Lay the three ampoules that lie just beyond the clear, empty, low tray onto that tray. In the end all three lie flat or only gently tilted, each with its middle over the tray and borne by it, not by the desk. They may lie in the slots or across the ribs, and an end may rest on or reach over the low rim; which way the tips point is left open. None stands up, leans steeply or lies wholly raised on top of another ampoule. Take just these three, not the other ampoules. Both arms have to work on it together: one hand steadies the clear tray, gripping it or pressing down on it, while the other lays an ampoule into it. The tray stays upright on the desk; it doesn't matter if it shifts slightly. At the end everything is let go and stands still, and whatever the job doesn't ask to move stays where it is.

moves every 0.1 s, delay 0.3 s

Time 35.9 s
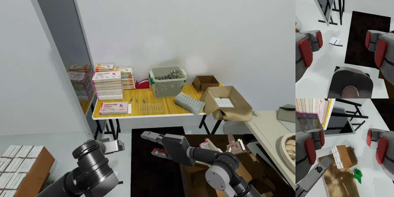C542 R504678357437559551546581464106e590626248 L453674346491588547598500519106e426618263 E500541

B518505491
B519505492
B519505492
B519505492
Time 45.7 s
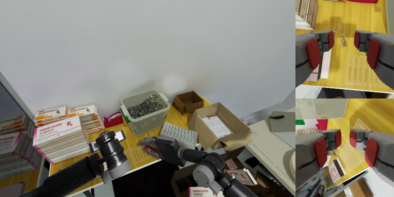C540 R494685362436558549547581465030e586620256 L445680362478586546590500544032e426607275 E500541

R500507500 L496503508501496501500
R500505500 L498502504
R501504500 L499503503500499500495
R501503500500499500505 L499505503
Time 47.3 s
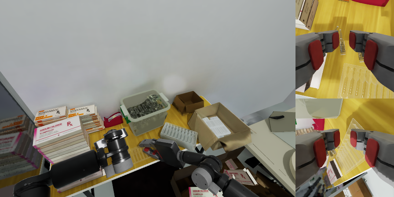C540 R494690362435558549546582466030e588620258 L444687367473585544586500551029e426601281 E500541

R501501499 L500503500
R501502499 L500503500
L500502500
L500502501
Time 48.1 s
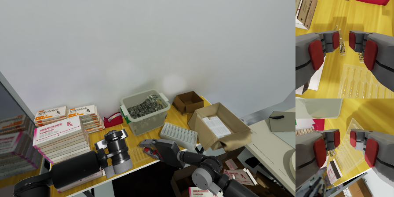C540 R494691362435557549546582466030e588620258 L444688368473585545586500551029e426601281 E500541

hold
hold
hold
hold
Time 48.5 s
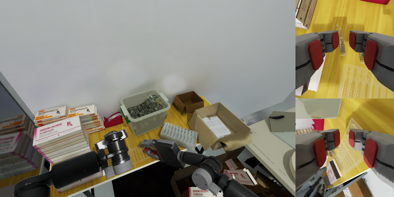C540 R494691362435557549546582466029e588620258 L444689368473585544586500551030e426601281 E500541

hold
hold
hold
L500501499500499500500
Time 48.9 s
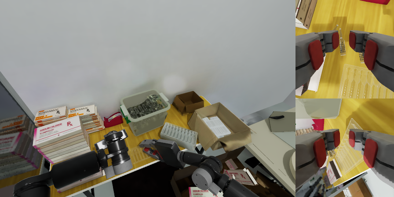C540 R494691362435557549546582466029e588620258 L444689368473585544586500551027e426601281 E500541

L499502499
L499502500
L499503500
L500503499501499500500
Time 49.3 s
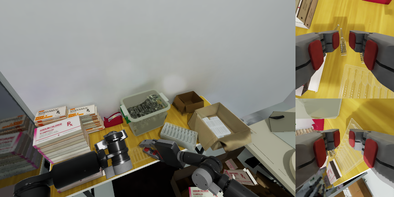C540 R494691362435557549546582466029e588620258 L443690367472585544585500552030e426601281 E500541

L500502499
hold
L499502500
L499502499
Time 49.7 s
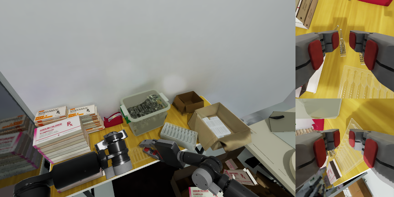C540 R494691362435557549546582466029e588620258 L443690368472585545585500553028e426601280 E500541

L500502499
L499503499
L499503500
L500503499
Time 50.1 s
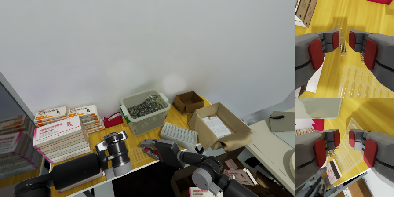C540 R494691362435557549546582466029e588620258 L443691367472585545585499553029e426602280 E500541

hold
L500501500
L500502500
L500502500
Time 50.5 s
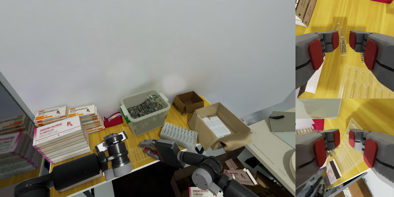C540 R494691362435557549546582466029e588620258 L443692367472585545585499553029e426602280 E500541

L500503500
L500503500
L499502500
L499502500
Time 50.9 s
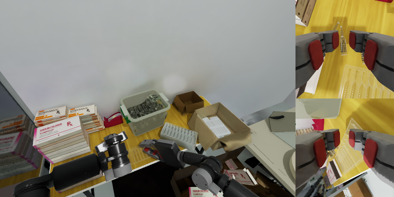C540 R494691362435557549546582466029e588620258 L443692367472585545585499553028e426602280 E500541

hold
L500502500
L500503500
L500502500
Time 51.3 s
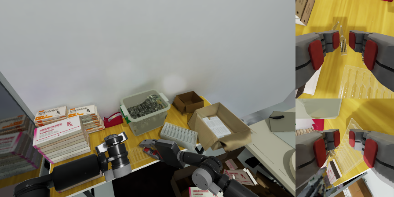C540 R494691362435557549546582466029e588620258 L443693367473585545585499553028e426602280 E500541

L500502500
hold
L500502500
L500503500
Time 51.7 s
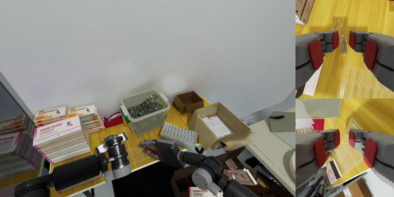C540 R494691362435557549546582466029e588620258 L442694367472585545585499553030e426602280 E500541

L500502500
L500501500
L500501500
L500502500
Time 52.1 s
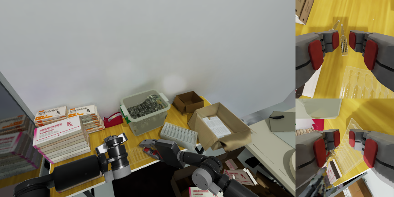C540 R494691362435557549546582466029e588620258 L442695367472585545585500553028e426602280 E500541

hold
L500501500
L500501500
L500501500
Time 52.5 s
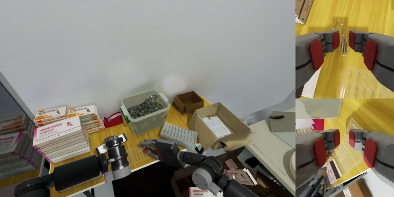C540 R494691362435557549546582466029e588620258 L442696367472585545585500553030e426602280 E500541

L500501501
L500501500
L500501500
hold
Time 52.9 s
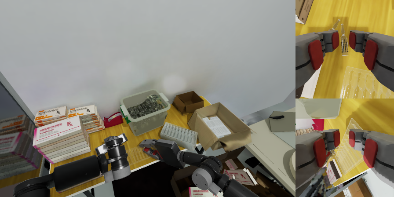C540 R494691362435557549546582466029e588620258 L442697367472585545585500553029e426602280 E500541

L500501500
hold
L500501500
L500501500
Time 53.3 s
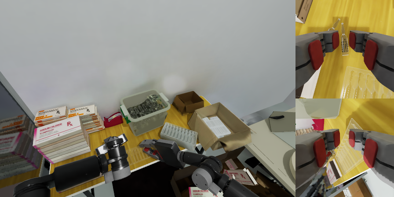C540 R494691362435557549546582466029e588620258 L442697367472585545585500553027e426602280 E500541

L500502500
L500500500
L500500500
hold
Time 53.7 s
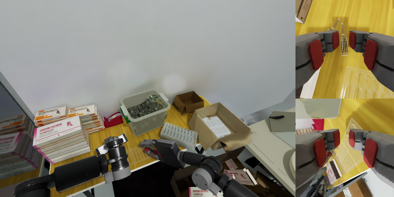C540 R494691362435557549546582466029e588620258 L442697367472585545585500553029e426602280 E500541

hold
hold
L500500500500501500493
L500499500500501500495
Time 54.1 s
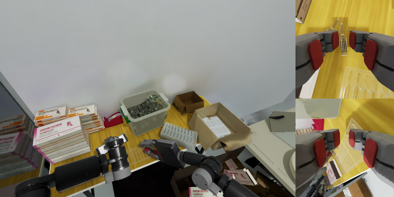C540 R494691362435557549546582466029e588620258 L443697367472585545585500553029e427602280 E500541

L500500500499500500494
L500501500500500500493
L500502500
L500502500
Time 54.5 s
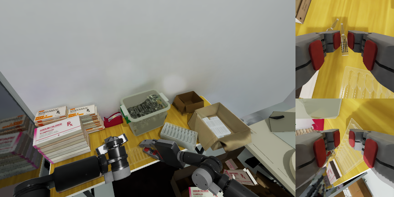C540 R494691362435557549546582466029e588620258 L443697367472585545585500553020e426602280 E500541

hold
hold
L500496500
L500491500
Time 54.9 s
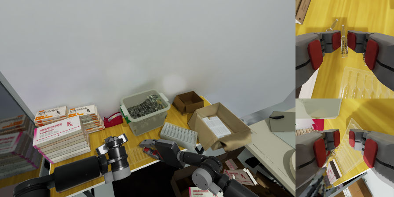C540 R494691362435557549546582466029e588620258 L443697368473585546585499553015e426602280 E500541

L501486500
L501483501
L501484501
L500485500
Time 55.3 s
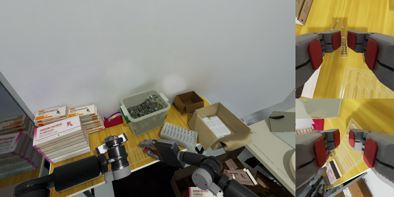C540 R494691362435557549546582466029e588620258 L443693367472585545585499553016e426602280 E500541

L500492500
hold
hold
hold
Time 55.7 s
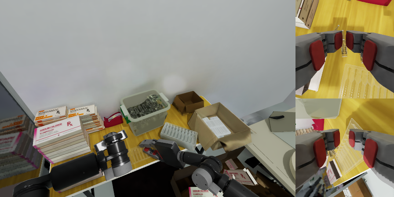C540 R494691362435557549546582466029e588620258 L443688367473585545585499552015e426602280 E500541

hold
hold
hold
hold
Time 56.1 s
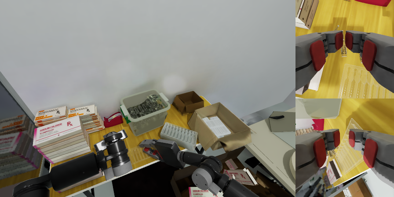C540 R494691362435557549546582466029e588620258 L443688367473585545585499552015e426603280 E500541

hold
hold
hold
hold
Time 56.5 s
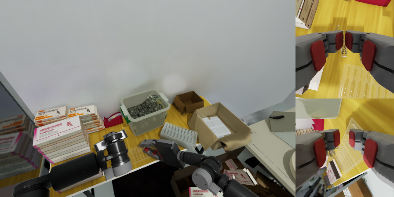C540 R494691362435557549546582466029e588620258 L443688367473585545585499552016e426603280 E500541

hold
hold
hold
hold
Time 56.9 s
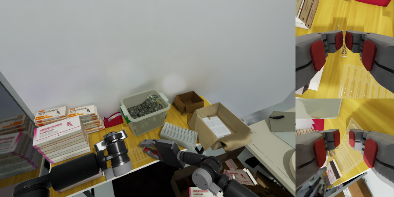C540 R494691362435557549546582466029e588620258 L443688367473585545585499552016e426603280 E500541

hold
hold
hold
hold
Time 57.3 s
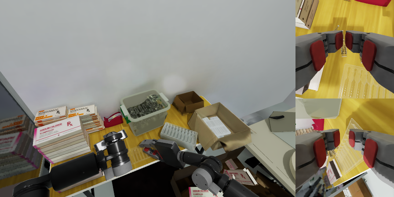C540 R494691362435557549546582466029e588620258 L443688367473585545585499552016e426603280 E500541

hold
hold
hold
hold
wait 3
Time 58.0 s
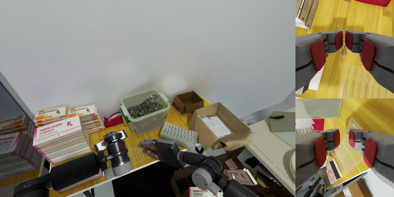C540 R494691362435557549546582466029e588620258 L443688367473585545585499552015e426603280 E500541

hold
hold
hold
hold
hold
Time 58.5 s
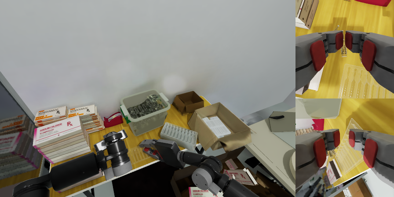C540 R494691362435557549546582466029e588620258 L443688367473585545585499552016e426603280 E500541

hold
hold
hold
hold
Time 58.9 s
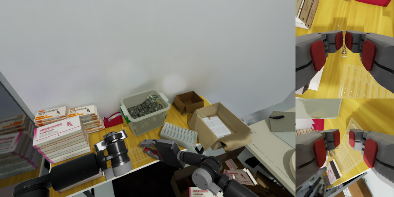C540 R494691362435557549546582466029e588620258 L443688367473585545585499552016e426603280 E500541

hold
hold
hold
hold
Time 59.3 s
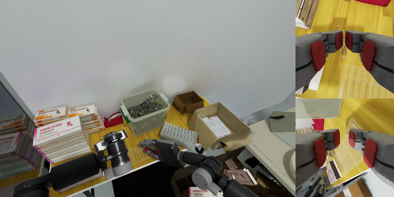C540 R494691362435557549546582466029e588620258 L443688367473585545585499552015e426603280 E500541

hold
hold
hold
hold
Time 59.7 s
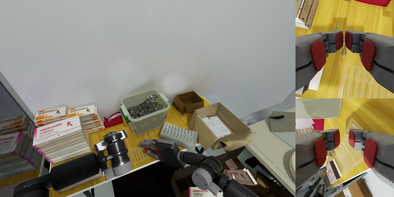C540 R494691362435557549546582466029e588620258 L443688367473585545585499552015e426603280 E500541

hold
hold
hold
hold
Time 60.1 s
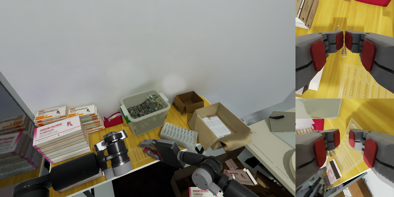C540 R494691362435557549546582466029e588620258 L443688367473585545585499552016e426603280 E500541

hold
hold
hold
hold
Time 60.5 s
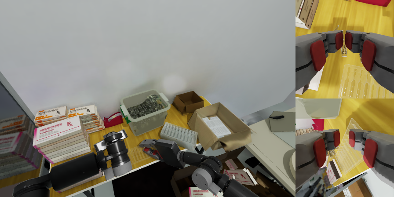C540 R494691362435557549546582466029e588620258 L443688367473585545585499552016e426603280 E500541

hold
hold
hold
hold
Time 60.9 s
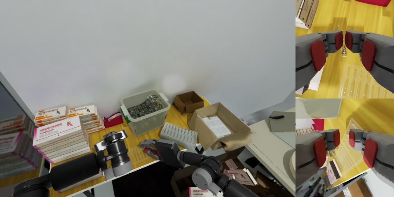C540 R494691362435557549546582466029e588620258 L443688367473585545585499552016e426603280 E500541

hold
hold
hold
hold
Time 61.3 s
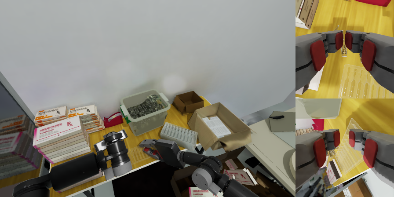C540 R494691362435557549546582466029e588620258 L443688367473585545585499552015e426603280 E500541

hold
hold
hold
hold
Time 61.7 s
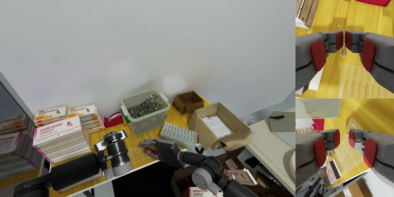C540 R494691362435557549546582466029e588620258 L443688367473585545585499552015e426603280 E500541

hold
hold
hold
hold
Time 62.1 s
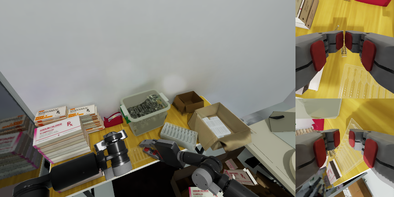C540 R494691362435557549546582466029e588620258 L443688367473585545585499552015e426603280 E500541

hold
hold
hold
hold
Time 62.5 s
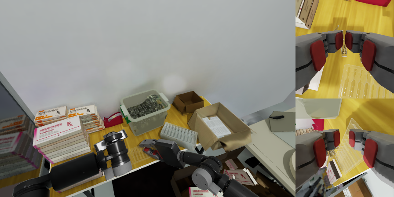C540 R494691362435557549546582466029e588620258 L443688367473585545585499552016e426603280 E500541

hold
hold
hold
hold
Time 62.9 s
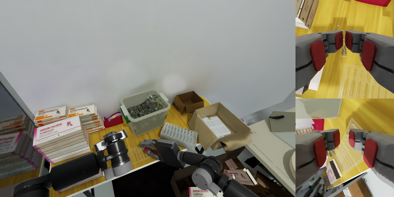C540 R494691362435557549546582466029e588620258 L443688367473585545585499552016e426603280 E500541

hold
L501501500499500500514
L501501499499500500515
L500501500
L501502500
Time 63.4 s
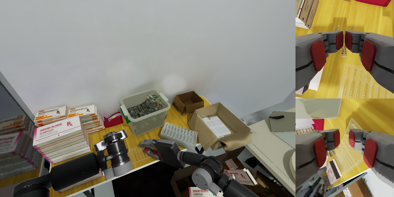C540 R494691362435557549546582466029e588620258 L442689367472585545585500553025e426602280 E500541

L501502499
L501502499
L501502499
L500502499
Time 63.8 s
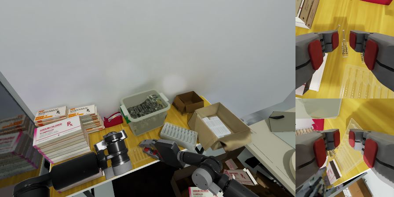C540 R494691362435557549546582466029e588620258 L442689367472585544585500552030e426602280 E500541

L501502499
L501503499
L500503499
L501502499
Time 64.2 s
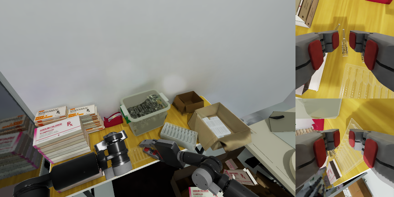C540 R494691362435557549546582466029e588620258 L443690367472585544585500553029e426602280 E500541

L501502499
L501502499
L501502499
L501502499
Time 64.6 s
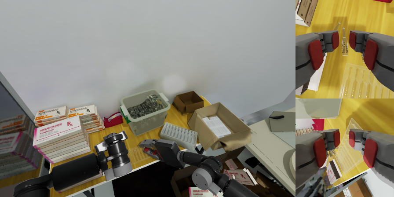C540 R494691362435557549546582466029e588620258 L443691366472585544585500553030e426602280 E500541

L501503499
L500502499
L500502499
L500503500
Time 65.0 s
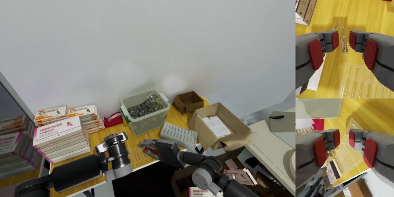C540 R494691362435557549546582466029e588620258 L443692366472585544585500553029e426602279 E500541

L500503500
L500502500
L500502500
L500502500
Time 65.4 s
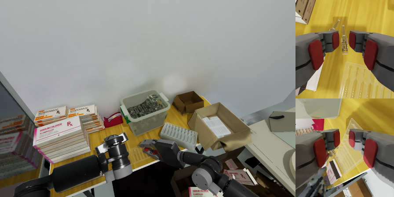C540 R494691362435557549546582466029e588620258 L443693365473585544585500553030e426603279 E500541

L500502500
L500503500
L500503500
L500502500
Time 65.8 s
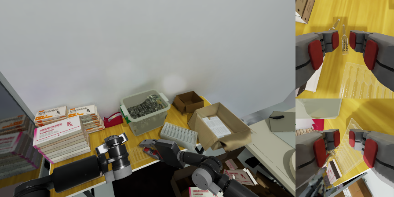C540 R494691362435557549546582466029e588620258 L443693365472585544585500553030e426603279 E500541

L500502500
L500502500
L501502500
L501503500
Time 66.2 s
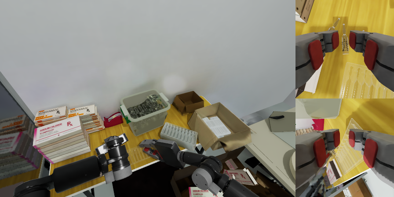C540 R494691362435557549546582466029e588620258 L443695365472585544585500553029e426603279 E500541

L500503500
hold
L500501500
L500502500
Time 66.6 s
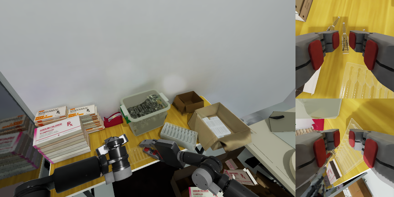C540 R494691362435557549546582466029e588620258 L443696365472585544585500553029e427603279 E500541

hold
hold
L500501500
hold
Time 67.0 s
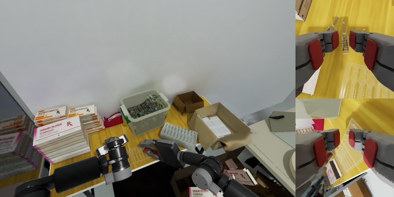C540 R494691362435557549546582466029e588620258 L443696365472585544585500553030e427603279 E500541

L500501500
L500501500
L500501500
L500501500
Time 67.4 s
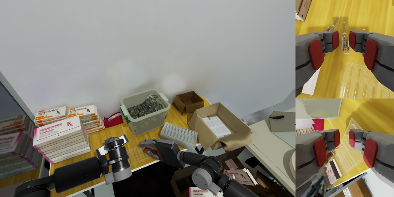C540 R494691362435557549546582466029e588620258 L443697365472585544585500553030e427603279 E500541

L500501500
L500502500
hold
L500501500
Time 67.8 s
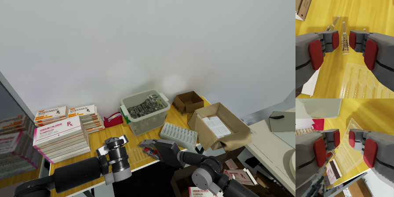C540 R494691362435557549546582466029e588620258 L443697365472585544585500553030e427603279 E500541

L501501500
L500500500
hold
hold
